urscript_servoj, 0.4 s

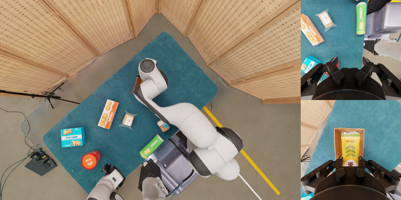R joints 4 16 -10 -109 5 125 6, 619 -298 219, 2 1 -100, -86 -52 -2, 46. L joints -1 -40 0 -154 -1 112 45, 324 240 297, -3 -1 -100, -100 1 3, 85. Camera 468 -185 1191, 3 -3 -100, -68 -73 0
servoj([0.0752, 0.2783, -0.1763, -1.8938, 0.0799, 2.1826, 0.1067]) # right
rq_move(118) # right
servoj([-0.0157, -0.6991, -0.0063, -2.6821, -0.0160, 1.9517, 0.7866]) # left
rq_move(0) # left

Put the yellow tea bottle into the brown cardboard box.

servoj([0.0799, 0.3297, -0.1817, -1.8162, 0.0709, 2.1383, 0.1407]) # right
rq_move(151) # right
